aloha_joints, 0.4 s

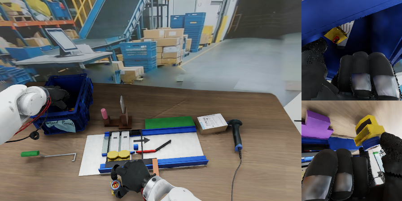R joints -94 -69 41 -98 -63 2 0, 284 109 60, -22 77 -60, -97 -26 2, 30, tips -16 -120 191, -12 -167 192, -19 -128 102, 4 -122 105, 16 -120 95. L joints 43 -45 -39 -55 38 -2 -20, 621 388 119, 8 -22 -97, 94 35 0, 50, tips -29 103 196, -29 170 200, -21 118 118, -1 113 120, 10 115 110. Camera 85 -14 684, 70 -1 -71, -2 -100 -1
[0.755, -0.780, -0.679, -0.965, 0.666, -0.041, -0.344, 0.53, -0.029, 0.103, 0.196, -0.029, 0.170, 0.200, -0.021, 0.118, 0.118, -0.001, 0.113, 0.120, 0.010, 0.115, 0.110, -1.641, -1.205, 0.722, -1.708, -1.100, 0.032, -0.002, 0.32, -0.016, -0.120, 0.191, -0.012, -0.167, 0.192, -0.019, -0.128, 0.102, 0.004, -0.122, 0.105, 0.016, -0.120, 0.095]

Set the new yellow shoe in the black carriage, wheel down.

[0.738, -0.725, -0.699, -1.045, 0.644, -0.035, -0.414, 0.57, -0.029, 0.103, 0.196, -0.029, 0.170, 0.200, -0.021, 0.118, 0.118, -0.001, 0.113, 0.120, 0.010, 0.115, 0.110, -1.547, -1.098, 0.643, -1.863, -1.401, 0.028, -0.002, 0.18, -0.016, -0.120, 0.191, -0.013, -0.168, 0.192, -0.019, -0.128, 0.102, 0.004, -0.122, 0.105, 0.016, -0.120, 0.095]
